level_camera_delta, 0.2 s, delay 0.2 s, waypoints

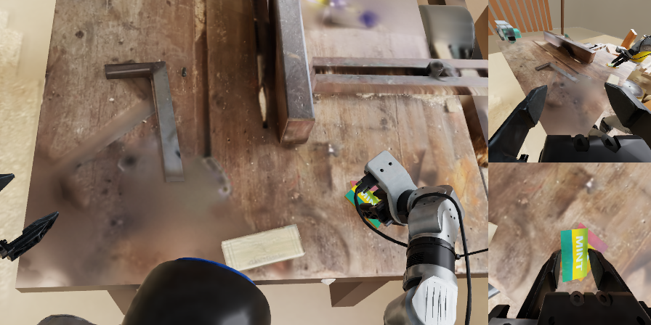R 291 836 343, -31 86 39, 78 0 62, 39. L -224 651 256, 63 26 73, 77 -9 -64, 82. Camera 857, 8 89 44, 100 -9 0

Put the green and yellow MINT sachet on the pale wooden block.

R500500500500500500461 L500500500
